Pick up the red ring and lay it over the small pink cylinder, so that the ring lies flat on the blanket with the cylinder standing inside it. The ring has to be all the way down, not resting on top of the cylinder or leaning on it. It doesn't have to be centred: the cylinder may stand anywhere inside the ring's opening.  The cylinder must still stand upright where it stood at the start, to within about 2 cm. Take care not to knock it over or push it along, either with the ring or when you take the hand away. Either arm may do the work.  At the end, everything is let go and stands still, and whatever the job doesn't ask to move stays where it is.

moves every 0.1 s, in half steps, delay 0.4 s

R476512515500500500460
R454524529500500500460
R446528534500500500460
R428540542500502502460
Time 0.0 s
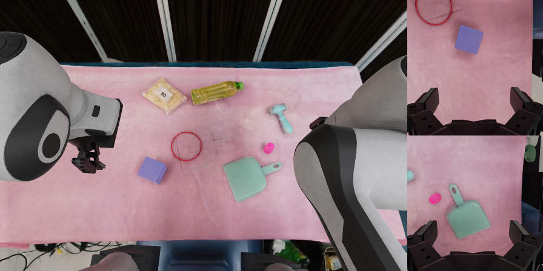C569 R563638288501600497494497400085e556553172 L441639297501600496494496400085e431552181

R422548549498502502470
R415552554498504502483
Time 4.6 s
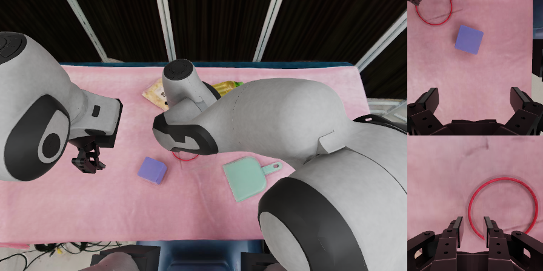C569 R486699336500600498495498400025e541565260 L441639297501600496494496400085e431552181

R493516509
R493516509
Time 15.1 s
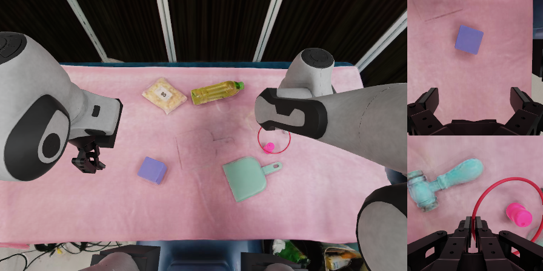C569 R563691339501600500493500400005e563555248 L441639297501600496494496400085e431552181

R495550505
R497540508
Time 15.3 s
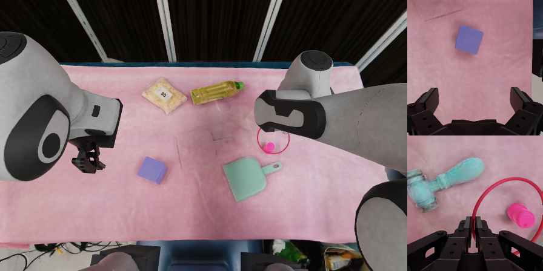C569 R563695339500600500493500400005e563556250 L441639297501600496494496400085e431552181

R499528508
R501522510
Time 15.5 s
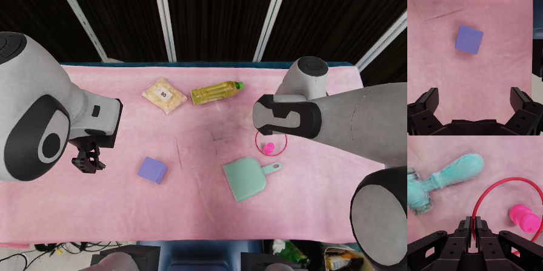C569 R562700338499600500493500400005e564558253 L441639297501600496494496400085e431552181

R501522510
R501526508
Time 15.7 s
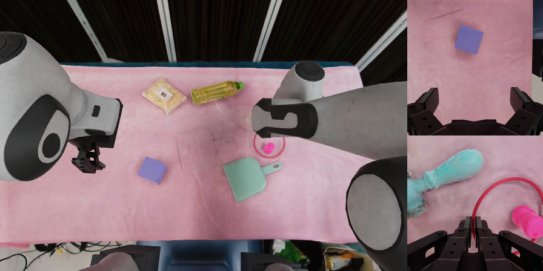C569 R562703338498600500493500400005e564559255 L441639297501600496494496400085e431552181

R501530508
R501532508
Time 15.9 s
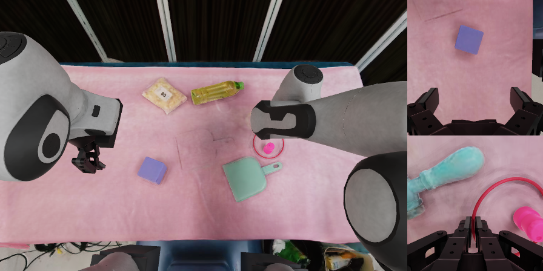C569 R562704338498600500493500400005e564560256 L441639297501600496494496400085e431552181

R501530508
R501524508
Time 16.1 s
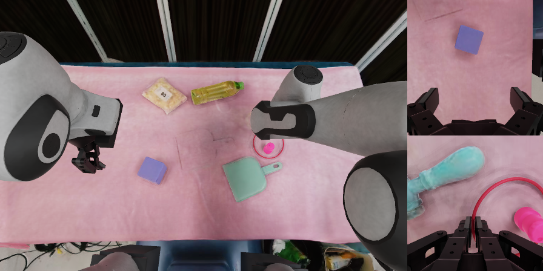C569 R562705338498600500493500400005e564560256 L441639297501600496494496400085e431552181

R499518508
R499514508
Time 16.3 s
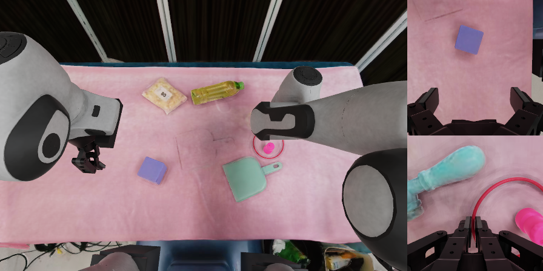C569 R562706338498600500493500400005e564561257 L441639297501600496494496400085e431552181

R499510508
R501510508
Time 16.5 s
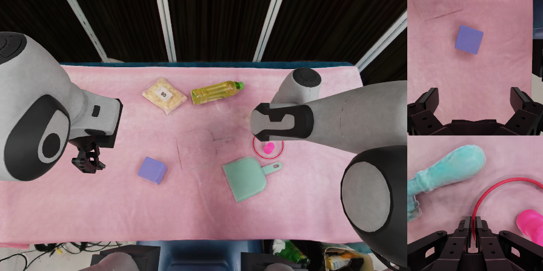C569 R562708338498600500493500400005e565562258 L441639297501600496494496400085e431552181

R501510508
R501510508
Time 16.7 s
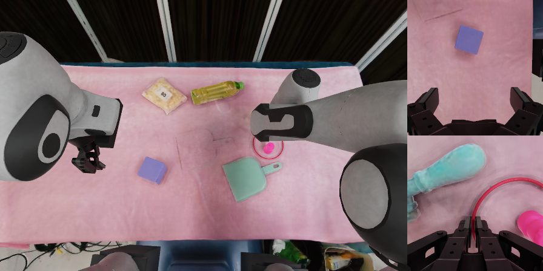C569 R562708338498600500493500400005e565562259 L441639297501600496494496400085e431552181

R501510508
R501508508
R499508510
R499504508
R501502508
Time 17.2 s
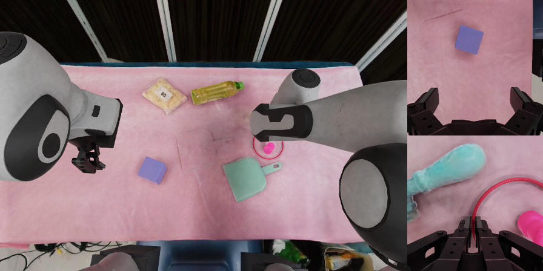C569 R562708338498600500494500400005e565562259 L441639297501600496494496400085e431552181

R501500508
R501500508
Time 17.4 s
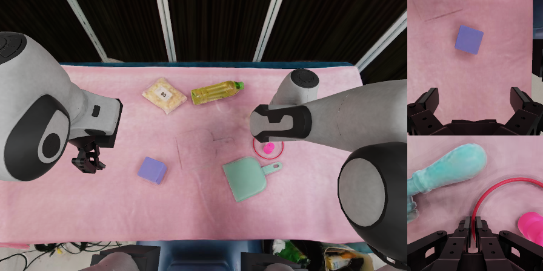C569 R562709338499600500495499400005e564563259 L441639297501600496494496400085e431552181

R501500508
R501500508
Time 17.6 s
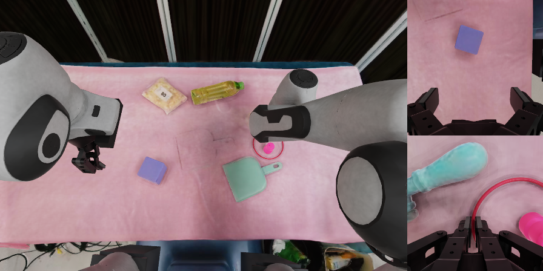C569 R562709338499600499495499400005e564563260 L441639297501600496494496400085e431552181

R499498506
R498498504
hold
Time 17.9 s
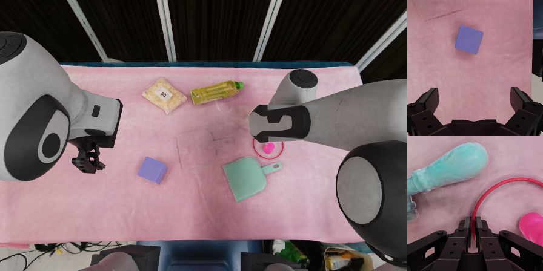C569 R562709338499600499495499400005e564563260 L441639297501600496494496400085e431552181

hold
hold
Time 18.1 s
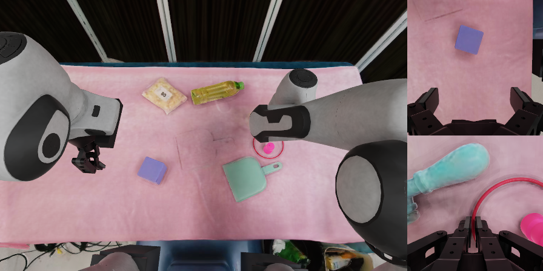C569 R562710339500600500494500400005e564563260 L441639297501600496494496400085e431552181

hold
hold
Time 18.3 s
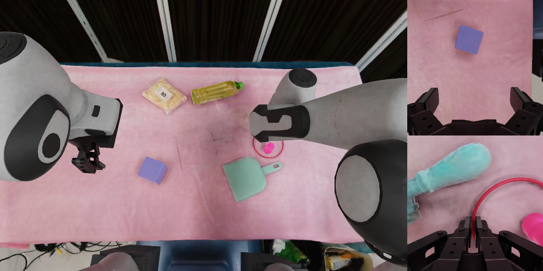C569 R562710339500600500494500400005e564563260 L441639297501600496494496400085e431552181

R500498498500500500515
R502498498500500500515
R502498498500500500515
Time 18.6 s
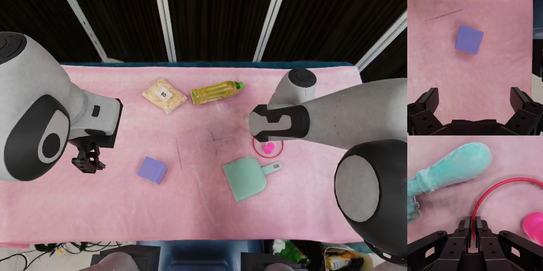C569 R562710339500600500494500400005e564563260 L441639297501600496494496400085e431552181

R502498498500500500505
hold
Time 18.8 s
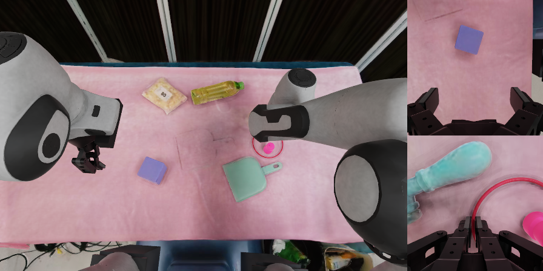C569 R562710339500600500494500400005e564563260 L441639297501600496494496400085e431552181

hold
hold
